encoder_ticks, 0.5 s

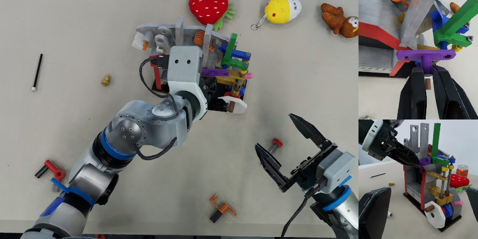R joints 15 -93 30 -15 82 -59 32, 242 -208 177, 78 62 10, 62 -78 4, 81. L joints -64 8 -22 -3 -97 47 82, 346 -98 173, 70 -44 -57, -26 -89 37, 10. Camera 80 -42 663, 36 0 -93, 0 -100 0
2219,985,2386,1876,2976,1380,2413,81,1321,2142,1794,2017,944,2584,2983,10

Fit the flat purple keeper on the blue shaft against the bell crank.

2219,985,2386,1876,2976,1380,2413,82,1313,2120,1824,2054,984,2612,2955,0
